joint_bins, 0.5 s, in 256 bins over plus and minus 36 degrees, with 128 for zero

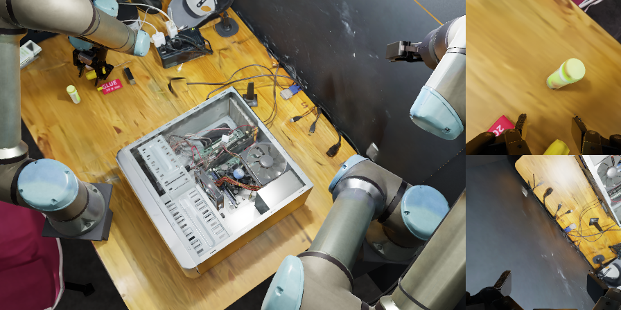R joints 60 -147 114 -84 -76 -26, 256 -349 623, 49 0 -87, 0 100 0, 88. L joints 79 -46 107 -129 -72 0, 516 550 63, -28 38 -88, 28 91 30, 56. Camera -298 -14 1329, 40 2 -92, 7 -100 1

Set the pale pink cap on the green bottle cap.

128 128 128 128 128 128 255 166 133 114 74 75 70 164
